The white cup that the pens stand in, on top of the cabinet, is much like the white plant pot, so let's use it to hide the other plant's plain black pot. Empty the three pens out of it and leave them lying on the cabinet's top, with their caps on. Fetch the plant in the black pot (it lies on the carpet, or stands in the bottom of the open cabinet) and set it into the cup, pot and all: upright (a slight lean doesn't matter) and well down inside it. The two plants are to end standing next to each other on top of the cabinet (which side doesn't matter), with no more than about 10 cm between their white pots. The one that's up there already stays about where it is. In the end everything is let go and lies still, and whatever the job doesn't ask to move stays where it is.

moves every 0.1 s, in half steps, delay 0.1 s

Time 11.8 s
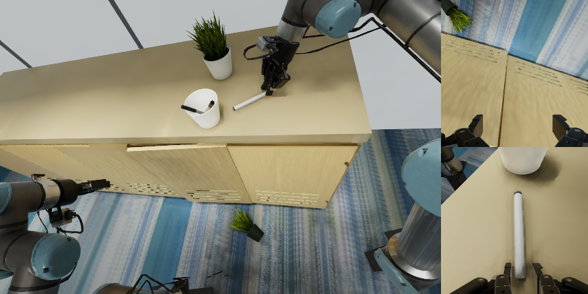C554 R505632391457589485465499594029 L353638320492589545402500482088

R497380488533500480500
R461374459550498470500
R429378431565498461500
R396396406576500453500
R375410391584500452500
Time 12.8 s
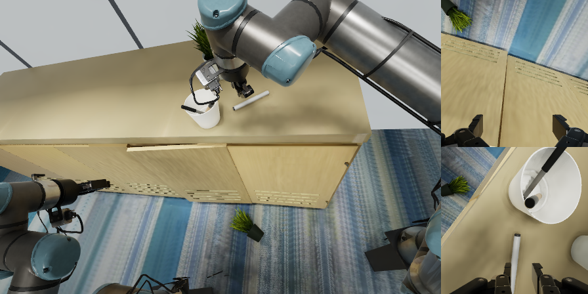C554 R480605369497588548454456577029 L353638320492589545402500482088

R375444393571498459500
R400456413556498468500
R421466430544498475500
R447478452529498484500
R466488469519500489500
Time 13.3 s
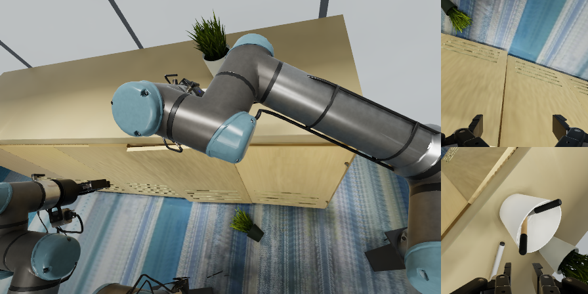C554 R464598356511568573445443561029 L353638320492589545402500482088

R481496483510500495500
R489500491504500496500
R494502496
R496502498
R496504498
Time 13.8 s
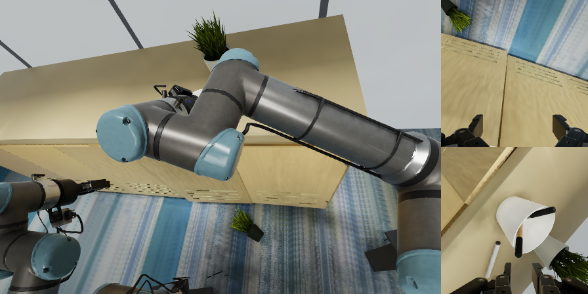C554 R462597354512564576444442559029 L353638320492589545402500482088

R496504498
R496504498
R496504498
R498504498
R498504500
R498504500
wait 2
R499516514506508498500
R502530530512516499500
R507546549516524499500
R510556561520528499500
R512554563516522499500
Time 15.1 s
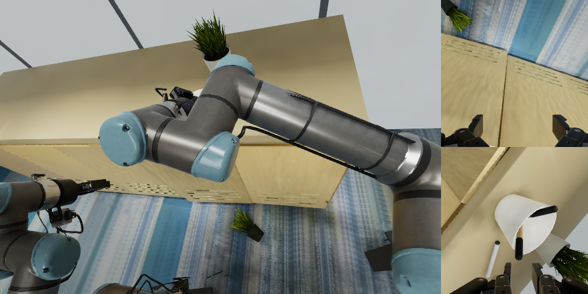C554 R463601357518561578447439559029 L353638320492589545402500482088

R512550559512516499500
R512540551506510500500
R511534545504506500500
R510522533
R509510521
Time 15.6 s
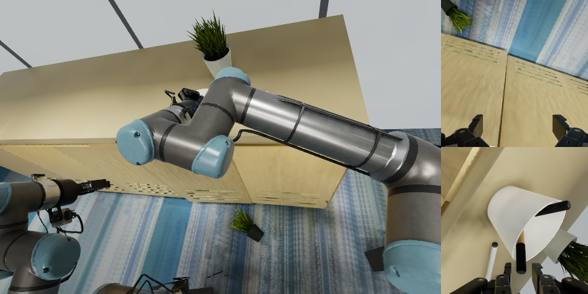C554 R464608365523557579451437560029 L353638320492589545402500482088

R507502511
R506498506
R504496502
R504496502
hold
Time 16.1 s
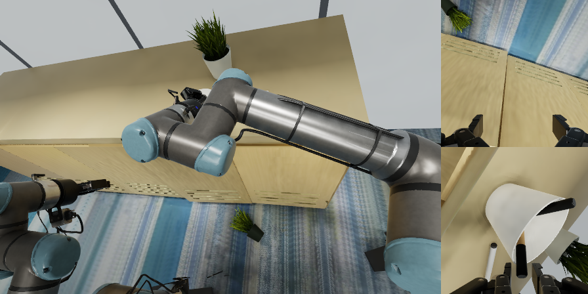C554 R464609367523556579451436560029 L353638320492589545402500482088

hold
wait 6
R500500500500500500471
R500500500500500500471
R500500500500500500471
hold
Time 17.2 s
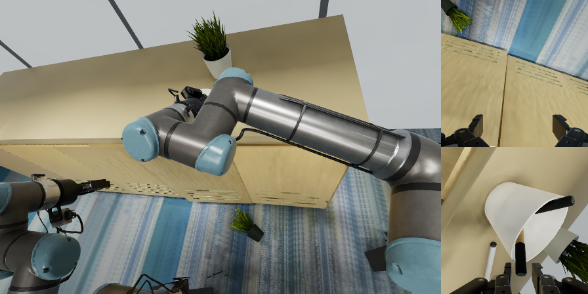C554 R465608367523556579452436560021 L353638320492589545402500482088

R507478492500500500480
R513456485500500500486
R522418475497500510486
R529386466494500522486
R527372464489500539490
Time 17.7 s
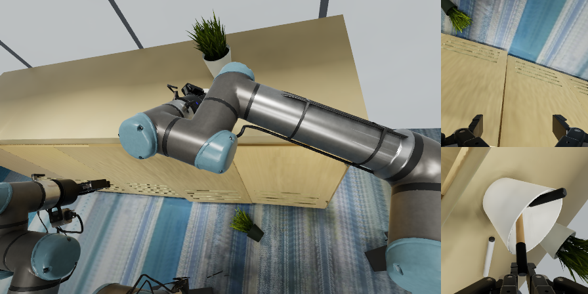C554 R467602365522557579453435560014 L353638320492589545402500482088

R525368466486502553490
R520388475486502551490
R515410481489502547490
R509440489492502533490
R505464492494500522490
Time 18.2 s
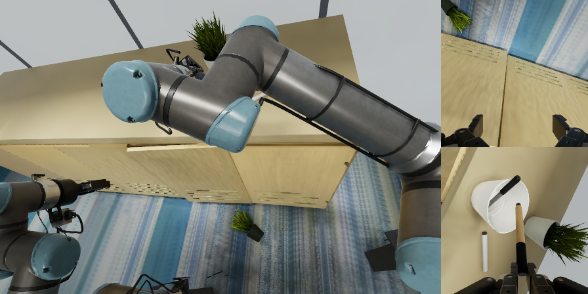C554 R470585361508566575470430565014 L353638320492589545402500482088

R502480496497500512490
R500492498498500506490
hold
hold
hold
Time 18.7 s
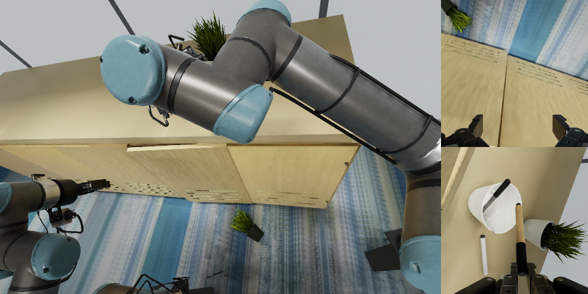C554 R470582361505567574474429566014 L353638320492589545402500482088

hold
hold
hold
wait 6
R520510501491500511490
R542522503480502523490
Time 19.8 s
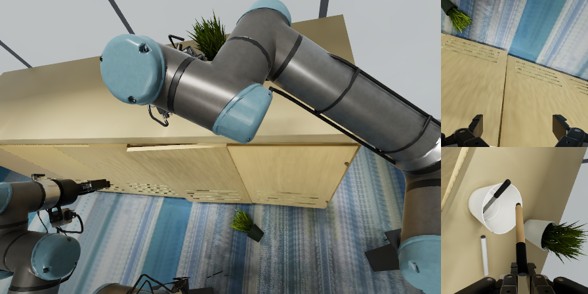C554 R470583361505568574474430566014 L353638320492589545402500482088

R582540504461504545490
R616554504445506562490
R640568504432506577490
R654574503426506587490
R662578502421506591490
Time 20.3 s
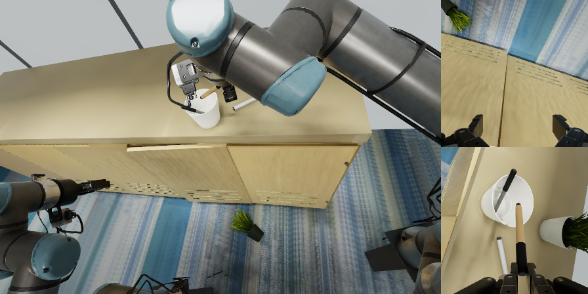C554 R485591363486583554493445583014 L353638320492589545402500482088

R664578500419506594490
R660590499421508593490
R656602499423508591490
R622630499441508574490
R590654498456506555490
